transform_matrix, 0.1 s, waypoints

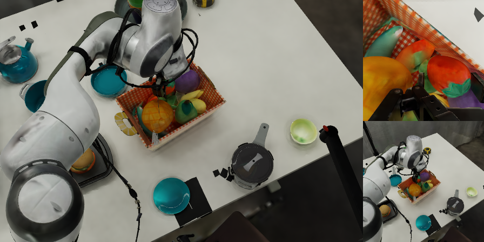R 584 -327 94, -1 0 -100, 59 -81 -1, 64. Camera 115 -58 1040, 34 -23 -91, -57 -82 0
matrix: 0.810 0.587 -0.007 0.584 0.587 -0.810 0.002 -0.327 -0.005 -0.006 -1.000 0.094; gripper: 0.064

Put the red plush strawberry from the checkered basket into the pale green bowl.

matrix: 0.806 0.592 -0.004 0.586 0.592 -0.806 0.005 -0.327 0.000 -0.007 -1.000 0.088
